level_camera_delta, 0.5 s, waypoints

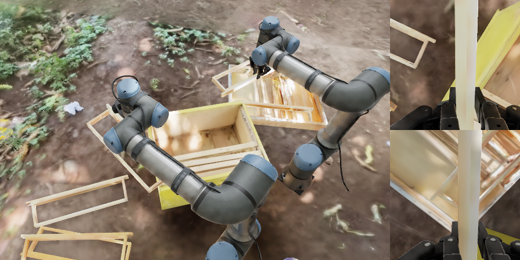R 324 1043 1171, -3 100 0, 58 2 -81, 23. L -234 991 727, -4 100 7, 72 -2 70, 23. Camera 1349, 0 79 61, 100 0 0

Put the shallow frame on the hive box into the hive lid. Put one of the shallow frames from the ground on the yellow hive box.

R621598646496559499477 L708514552497541503477
